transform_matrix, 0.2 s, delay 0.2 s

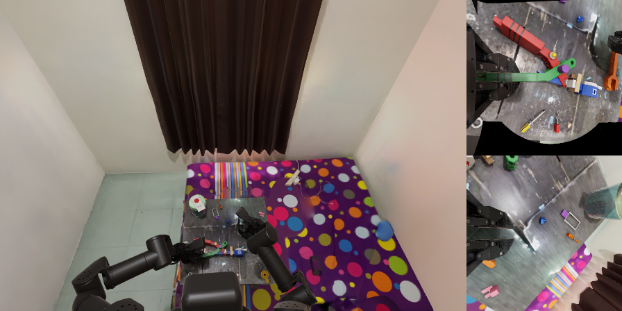R 537 -137 59, 44 30 -85, 75 -65 16, 19. L 364 81 29, 16 -48 -86, -96 -29 -1, 16. Camera -40 -46 1335, 65 -2 -76, 0 -100 2
right matrix: 0.499 0.747 0.440 0.537 0.702 -0.646 0.300 -0.137 0.509 0.159 -0.846 0.059; gripper: 0.019
left matrix: 0.248 -0.956 0.156 0.364 -0.825 -0.293 -0.484 0.081 0.508 -0.009 -0.861 0.029; gripper: 0.016

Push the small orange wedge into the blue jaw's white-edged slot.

right matrix: 0.588 0.473 0.656 0.597 0.361 -0.879 0.311 -0.061 0.724 0.054 -0.688 0.051; gripper: 0.022
left matrix: 0.249 -0.956 0.155 0.364 -0.825 -0.293 -0.483 0.082 0.507 -0.008 -0.862 0.029; gripper: 0.000
